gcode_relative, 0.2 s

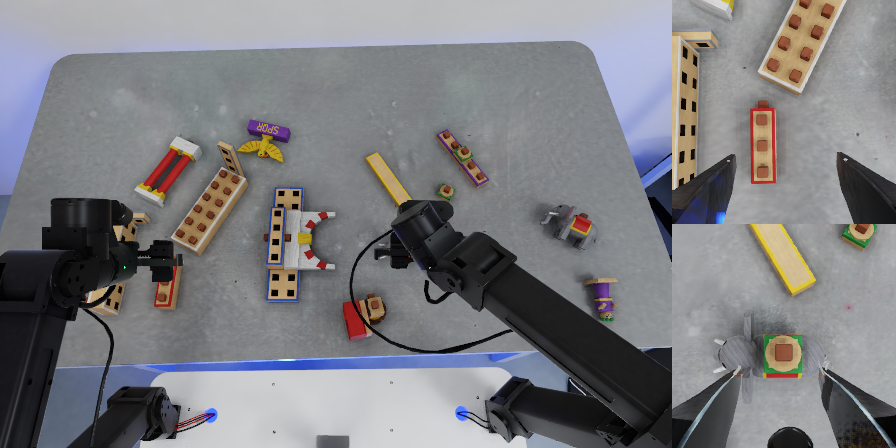R 281 -158 133, 51 1 -86, -1 -100 -1, 45. L 240 298 197, 42 -1 -91, -2 -100 0, 61. Camera 5 -8 847, 41 0 -91, -1 -100 0

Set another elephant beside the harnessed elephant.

T1 G91 G1 X-0.8 Y0.2 Z2.9 A-0.1 B0.1 C0.0 S45.2
T2 G91 G1 X0.0 Y0.0 Z0.0 A0.0 B0.0 C0.0 S61.4
